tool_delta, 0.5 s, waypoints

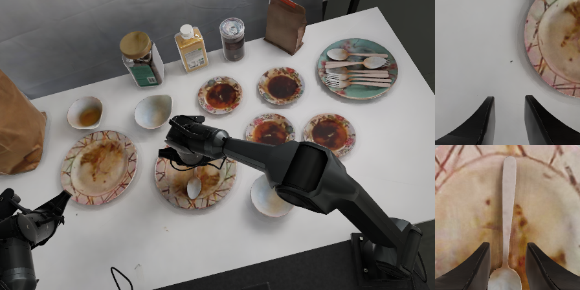R -159 781 328, -8 99 13, 100 9 -4, 29. L -459 668 154, -31 89 32, 62 -7 78, 22. Camera 838, -11 90 43, 99 12 0

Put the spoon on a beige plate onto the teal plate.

R500500536501500502501 L500500500500500500501
